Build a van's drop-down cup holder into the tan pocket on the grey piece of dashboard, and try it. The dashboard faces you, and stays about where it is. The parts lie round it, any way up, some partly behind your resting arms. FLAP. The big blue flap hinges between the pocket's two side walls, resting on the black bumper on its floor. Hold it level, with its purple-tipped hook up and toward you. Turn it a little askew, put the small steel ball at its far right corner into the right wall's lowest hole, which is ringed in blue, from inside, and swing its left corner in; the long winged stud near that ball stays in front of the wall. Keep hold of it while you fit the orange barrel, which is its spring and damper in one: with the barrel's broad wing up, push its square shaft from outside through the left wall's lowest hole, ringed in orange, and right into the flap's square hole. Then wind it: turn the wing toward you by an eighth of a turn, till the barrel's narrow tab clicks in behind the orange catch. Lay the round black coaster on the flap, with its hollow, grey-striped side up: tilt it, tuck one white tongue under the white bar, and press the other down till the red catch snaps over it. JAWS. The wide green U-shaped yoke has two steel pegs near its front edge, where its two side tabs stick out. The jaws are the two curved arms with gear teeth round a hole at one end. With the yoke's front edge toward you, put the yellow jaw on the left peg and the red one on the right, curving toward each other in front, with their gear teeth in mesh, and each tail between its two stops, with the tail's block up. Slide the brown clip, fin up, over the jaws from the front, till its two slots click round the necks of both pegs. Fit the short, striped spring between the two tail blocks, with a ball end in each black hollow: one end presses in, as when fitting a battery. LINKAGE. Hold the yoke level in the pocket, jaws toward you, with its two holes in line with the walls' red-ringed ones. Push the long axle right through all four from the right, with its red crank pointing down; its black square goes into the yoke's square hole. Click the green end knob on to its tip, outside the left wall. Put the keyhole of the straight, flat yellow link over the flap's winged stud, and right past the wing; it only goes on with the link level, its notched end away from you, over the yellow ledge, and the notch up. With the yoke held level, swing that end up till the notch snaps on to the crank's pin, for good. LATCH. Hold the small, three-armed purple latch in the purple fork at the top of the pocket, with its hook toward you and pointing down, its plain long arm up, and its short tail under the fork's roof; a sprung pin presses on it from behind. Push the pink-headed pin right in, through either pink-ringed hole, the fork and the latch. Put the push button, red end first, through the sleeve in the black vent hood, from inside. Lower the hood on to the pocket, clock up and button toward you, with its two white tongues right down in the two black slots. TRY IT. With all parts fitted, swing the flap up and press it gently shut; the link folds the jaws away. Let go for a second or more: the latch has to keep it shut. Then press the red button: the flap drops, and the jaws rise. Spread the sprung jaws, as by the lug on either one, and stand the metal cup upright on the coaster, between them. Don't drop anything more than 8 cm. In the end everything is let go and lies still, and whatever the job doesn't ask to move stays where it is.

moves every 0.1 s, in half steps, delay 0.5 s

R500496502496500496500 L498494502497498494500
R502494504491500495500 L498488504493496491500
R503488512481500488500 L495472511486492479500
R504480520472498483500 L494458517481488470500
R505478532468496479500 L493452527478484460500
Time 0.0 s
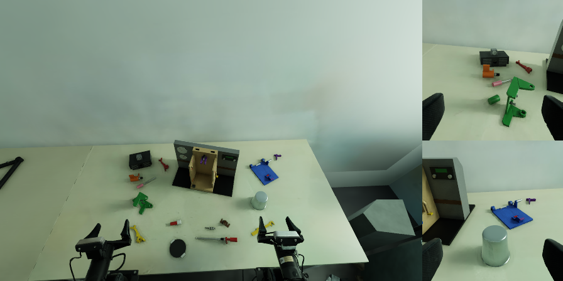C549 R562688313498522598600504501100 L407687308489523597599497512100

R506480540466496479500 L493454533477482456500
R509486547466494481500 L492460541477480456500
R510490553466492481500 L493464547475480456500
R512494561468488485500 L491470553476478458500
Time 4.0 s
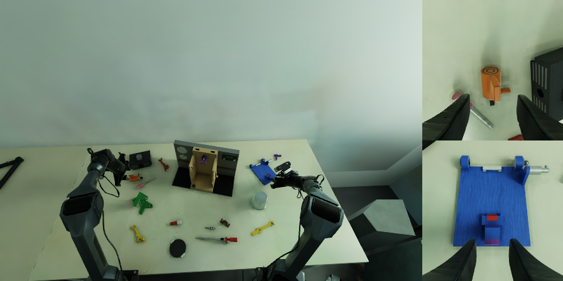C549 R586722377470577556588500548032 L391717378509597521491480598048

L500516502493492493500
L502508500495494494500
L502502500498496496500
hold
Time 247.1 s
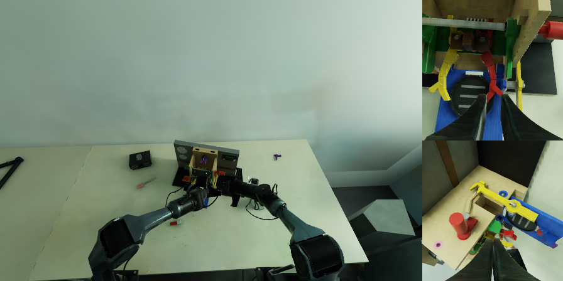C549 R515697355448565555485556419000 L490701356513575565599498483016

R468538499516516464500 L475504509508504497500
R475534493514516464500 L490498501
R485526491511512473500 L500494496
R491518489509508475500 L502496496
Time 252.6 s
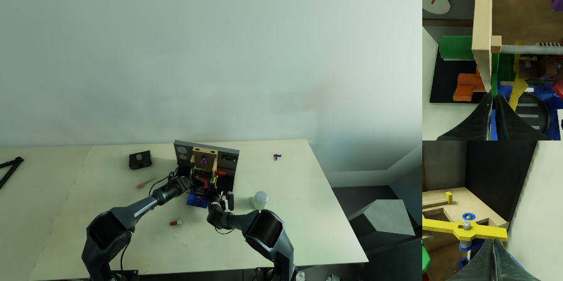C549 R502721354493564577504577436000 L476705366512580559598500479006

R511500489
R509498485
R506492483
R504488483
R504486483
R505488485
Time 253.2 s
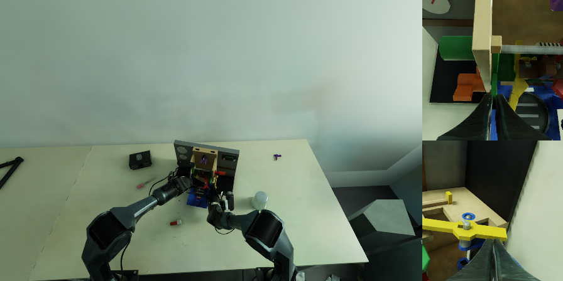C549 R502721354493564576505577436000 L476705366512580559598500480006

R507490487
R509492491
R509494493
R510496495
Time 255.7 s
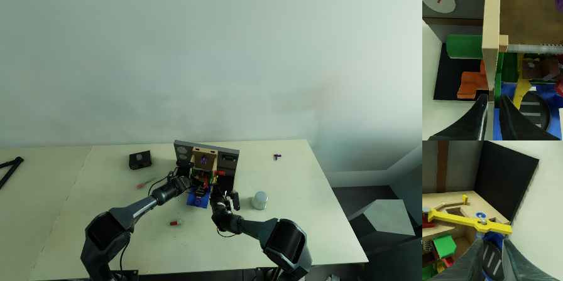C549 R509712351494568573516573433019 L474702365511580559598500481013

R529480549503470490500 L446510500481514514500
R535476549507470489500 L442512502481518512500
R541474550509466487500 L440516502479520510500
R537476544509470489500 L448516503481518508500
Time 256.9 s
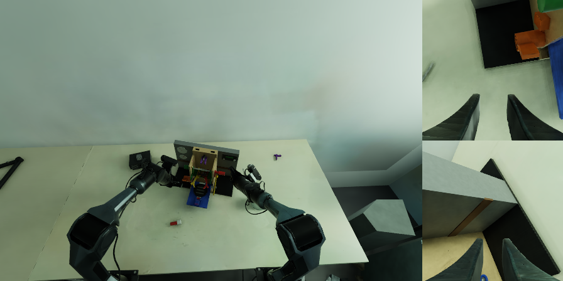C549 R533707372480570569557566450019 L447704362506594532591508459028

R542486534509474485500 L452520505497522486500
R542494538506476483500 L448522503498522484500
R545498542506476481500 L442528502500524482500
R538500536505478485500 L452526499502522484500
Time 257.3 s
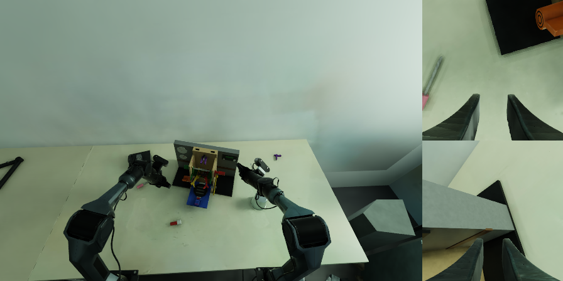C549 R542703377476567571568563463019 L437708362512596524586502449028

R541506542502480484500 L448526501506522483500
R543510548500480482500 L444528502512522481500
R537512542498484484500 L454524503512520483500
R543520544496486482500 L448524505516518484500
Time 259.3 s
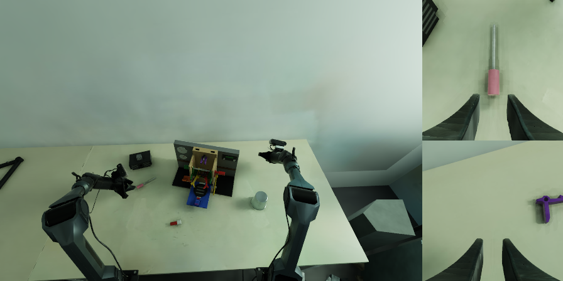C549 R584716408495579561598517486019 L399722366547581535560500420028

R535512506495504492500
R532512503497504494500
R530510503497504494500
R529510505497504494500
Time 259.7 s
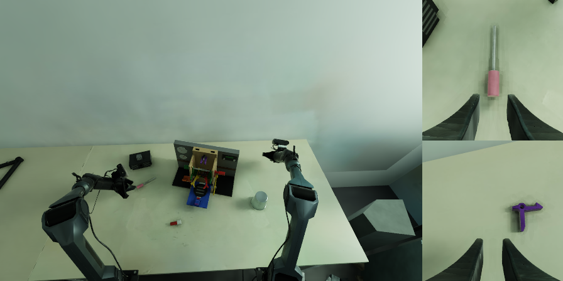C549 R592719411503581559598508485019 L399722366547581536561500421028

R525508505
R523506504
R522506502498502496500
R520506500
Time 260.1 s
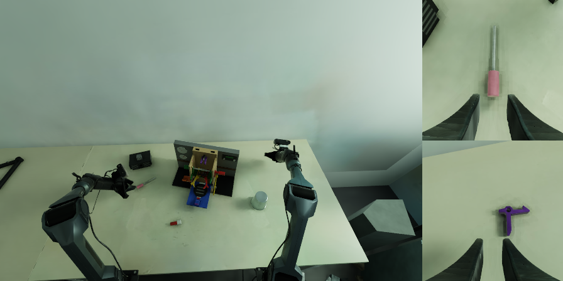C549 R596721412507582557599503484019 L399722366547581536561500421028

R516506498
R512504499
R512504499
R512504499
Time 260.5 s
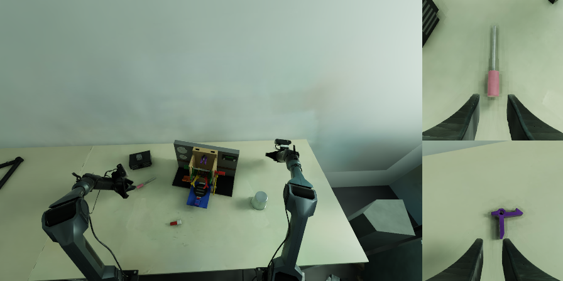C549 R598721412509582557599501483019 L399722366547581536561500421028

R512504499
R510504499
R506502499
hold
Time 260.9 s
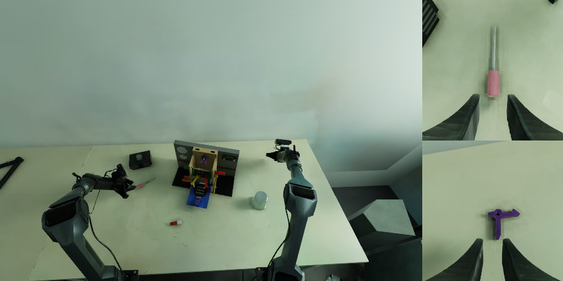C549 R599722412510582557599500483019 L399722366547581536561500421028

hold
hold
R501516506 L507512505
R501532514 L513528509500498498500
R504546520 L520544514
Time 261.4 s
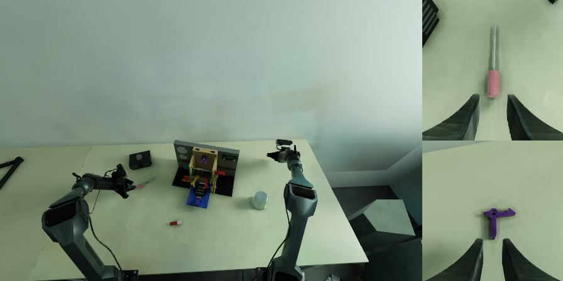C549 R600722412510582556598500482019 L399722366547581536561500421028

R505550526 L528556517498498498500
R503538528 L526552515
R503526526 L524542514
R502510520 L515528509
R499502514 L511518505
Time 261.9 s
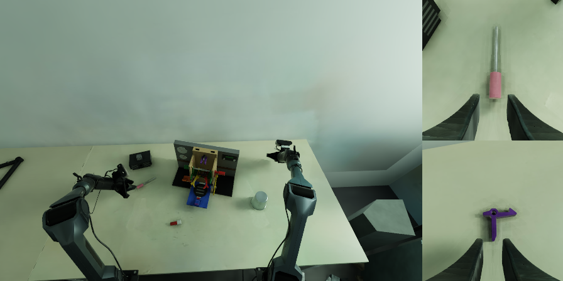C549 R600727413510583555598500482019 L400725367547580537562501422028

R499498508 L506512501
R497496506 L506510501
R496498504 L506508499
R496498504 L506510499
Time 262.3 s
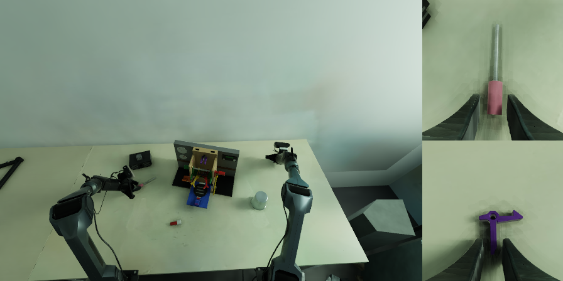C549 R601733416510583555598500482019 L404731369546580537563500422028

R496498504502500500481 L504506500500500500471
R496496504502500500481 L502504500500500500471
R496498504502500500494 L500502500500500500487
R498498502502500500495 L500502500500500500487
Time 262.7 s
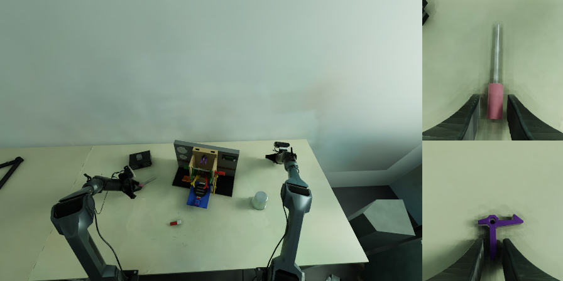C549 R602733417510583555598500482019 L404732370546580537563500422028

R498498502502500500495 L500502500500500500487
R498498500500500500495
hold
hold
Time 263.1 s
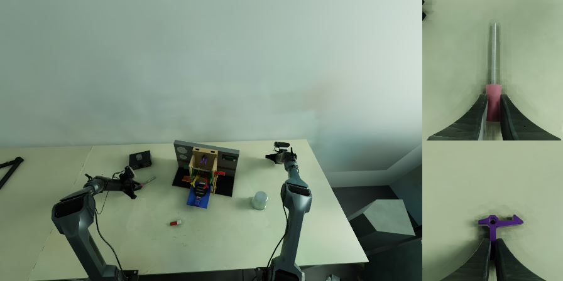C549 R602733417510583555598500481005 L404733370546580537562500422014

R498482498 L500482498
R500462498 L500462498
R498440498 L502440498
R500418500 L502420498
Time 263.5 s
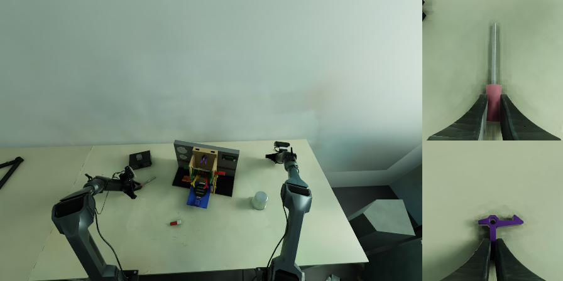C549 R602733418511582556598500481005 L404733370546580537562500422014

R500430502 L502436500
R500454500 L500458502
R500478498 L500478500
R500488498 L500482500
R500488498 L500482502
R500488498 L500482502
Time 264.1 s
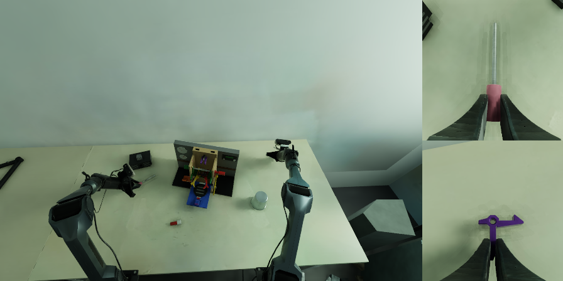C549 R602726417511583555598500481005 L404726369546581537563500422014

R500488500 L500486502
R500488502 L500492502
R500492502 L500496500
hold
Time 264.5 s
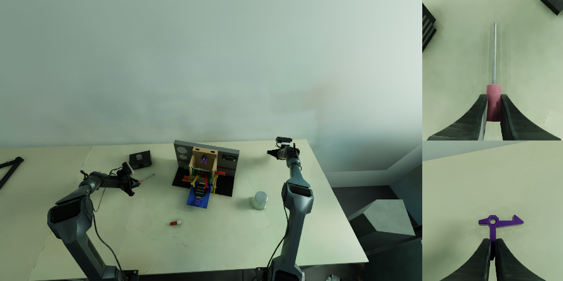C549 R602724417511583555598500481005 L404723369546581537563499422014

hold
hold
hold
R493488489500502502496 L504486502498500504490
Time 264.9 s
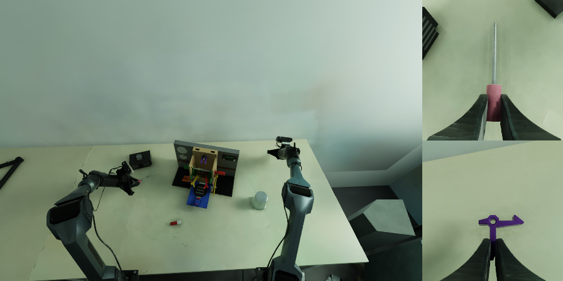C549 R602722417511582556598500481005 L404722370546580537562500422014

R488478477500502504496 L508472503497500508490
R473454449501504508496 L515440507496500521490
R461434430501506512496 L519414506495498529490
R453420416502508516496 L505412510500492536490
R449412413502510520496 L491420513504486540490
R452426423500510520495 L472452517508484535490
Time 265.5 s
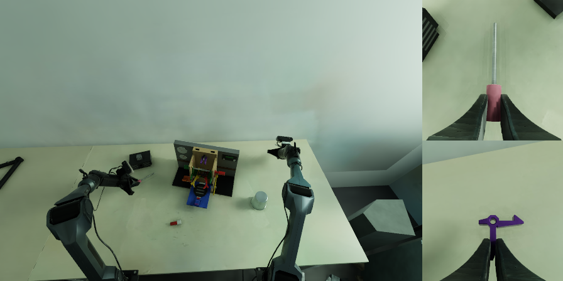C549 R601721416511582556598500481005 L405721370545581537562501422014

R455444432498510520495 L460476522511486533490
R457460438496508519496 L457490527515488529490
R454466440496510521496 L455492531519490528490
R450466441497512524495 L455492533521492528490
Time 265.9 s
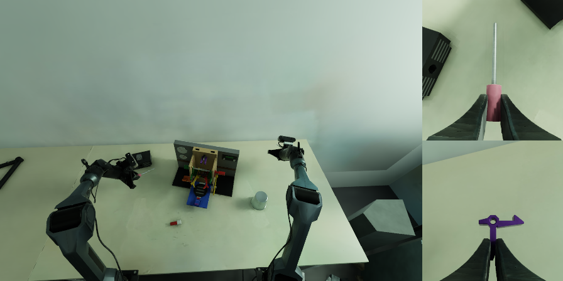C549 R596708405508583555597505478005 L407707371531588536562510422014

R457472450496512523496 L461496528519494524490
R451474453495514527496 L461490532521496526490
R445474451495516531496 L462484536523496528490
R456486462495512525496 L471486529520498522490
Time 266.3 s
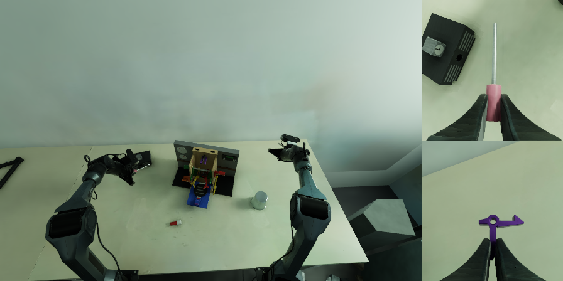C549 R590695394504582556595514473005 L402702374513590542563525427014

R450488465495514531495 L475480533522500522490
R442490464494518535495 L478476536527502523490
R429488459490522543495 L482466544531506525490
R425486459489524547495 L487460546535508527490
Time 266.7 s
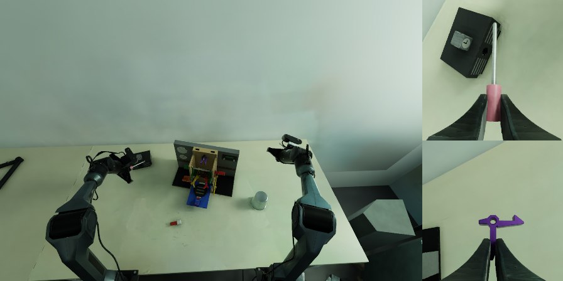C549 R583687386498583556591525466005 L396701378499586550560541431014

R426486461487524548495 L499454546537512524490
R426488461487524548495 L509452545536516522490
R424486462485522546495 L521452544536520520490
R424486462483522546495 L528450541536522516490
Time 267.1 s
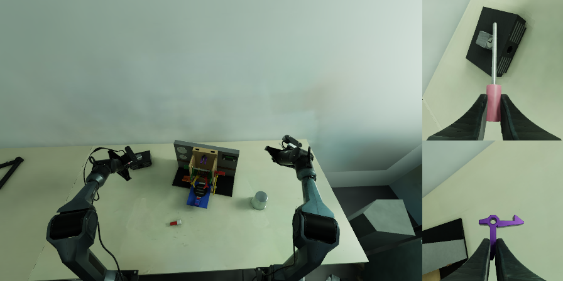C549 R573681380489582556580541456005 L392697384487578561552558437014

R424486462481520546495 L542450536534526515490
R426486461481520546495 L550450533533530513490
R425486459479520546495 L561452528533532511490
R425486459476520545495 L569454523531536509490
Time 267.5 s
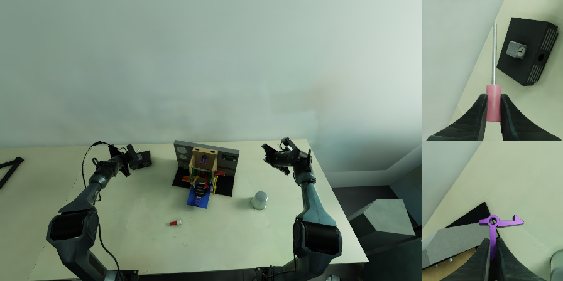C549 R563677375478581555563555445005 L392692390483566574541573445014

R426486461474518545495 L580458516529538507490
R426486461474518545495 L587462509527540505490
R426486461472516543495 L595468500524544502490
R428484461472516543495 L596472494522544500490
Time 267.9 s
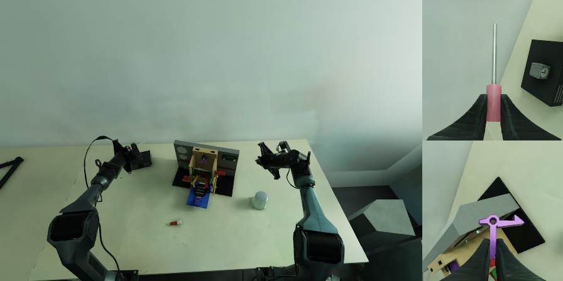C549 R550671369464577552539563433005 L398684396490549587526585455014

R449494471479510530495 L572480493514532499490
R451494471477510529495 L573484486512532499490
R447494469475510531495 L578488480510536497490
R453496475479508526495 L570490481510532497490
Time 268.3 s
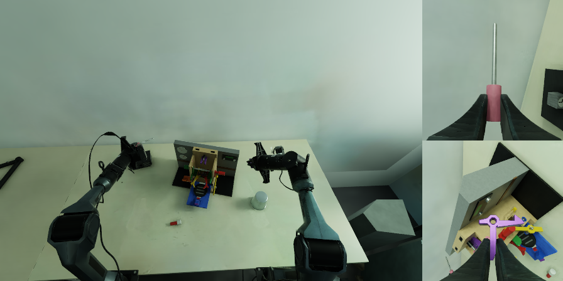C549 R539667363452573548516561423005 L411678398507536593513592463014

R449496473477506527495 L576494474508536495490
R445494474475506529495 L581496465506540495490
R451496475475506527495 L573498466504536496490
R444502480473506527495 L577506464501540494490
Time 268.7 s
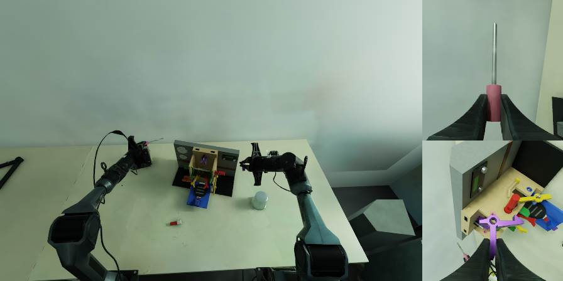C549 R531663359443569544501555416005 L422675397523530592506594468014

R434510485469504529495 L581516464499544494490
R423526498467502530495 L576538472497550492490
R419544512465502528495 L567560483493552493490
R443544516474502519495 L543548491493538495490
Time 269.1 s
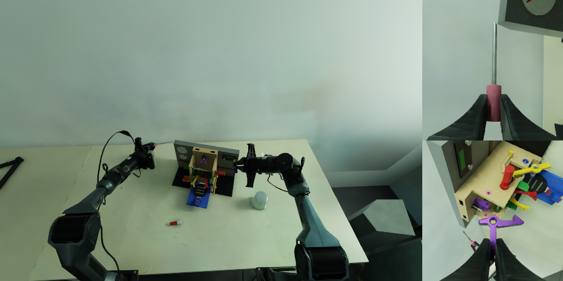C549 R524661356437566541491546412005 L431674394538527588501595470014

R451548527479502514495 L525544493493530495490
R447552536481500514495 L517542494495526492490
R444558542479500514495 L516546494493526491490
R440562544479500512495 L517536492493520493490
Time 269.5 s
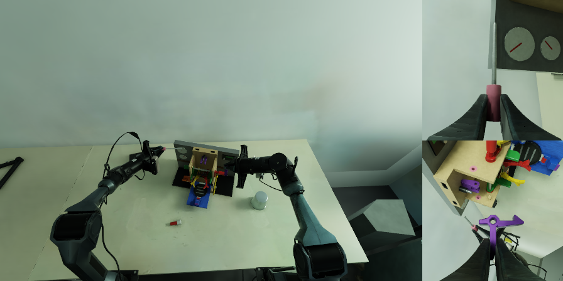C549 R512661354427561532484530406005 L445679389561527574495595470014

R442560546481500512495 L517520492495514494490
R448558544483500510495 L517508492497508494490
R456550537485502510495 L515504492499506494490
R465542532489502507495 L513504493497504494490
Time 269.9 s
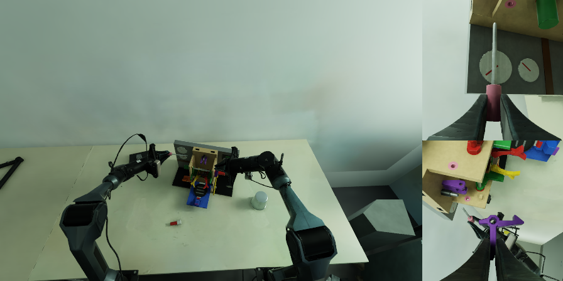C549 R503668358423559525482518403005 L449686388572528563492594468014

R471536529490502505495 L511504493497504494490
R477532529490502505495 L510504495497504494490
R480528524490502505495 L508504495497504494490
R484526520490502505495 L508504495497504494490
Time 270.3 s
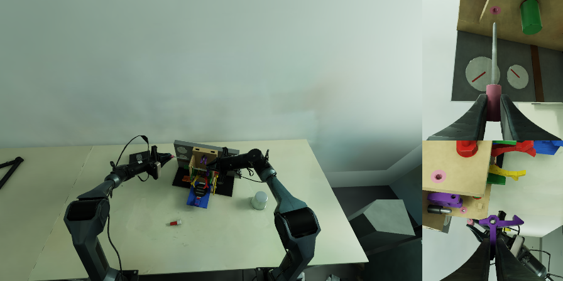C549 R495677364420557520483510402005 L450688388575529560491594467014

R486524516490502503495 L508504495497504494490
R487524513492502503495 L508504495
R491520515492502503495 L506502497
R496516519494502503495
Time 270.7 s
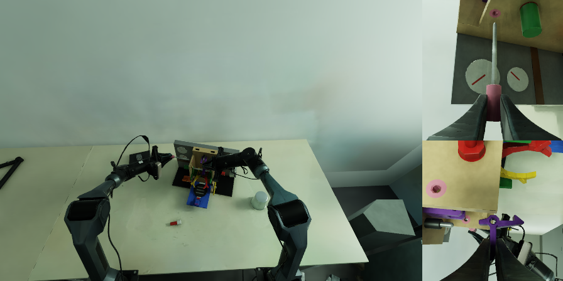C549 R492680368419556518483507402005 L450688388575529560490594467014

R498514516494502503495
R499514510
R498516504494500503495
R498516502494500501495
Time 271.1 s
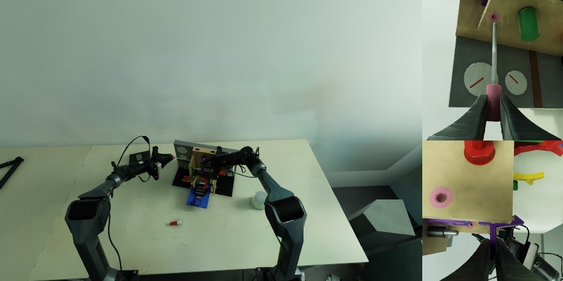C549 R490682370419556518482505402005 L451689387576528558491594467014

R500516502494500501495
R500514502494500503495
R500514500
R500508500
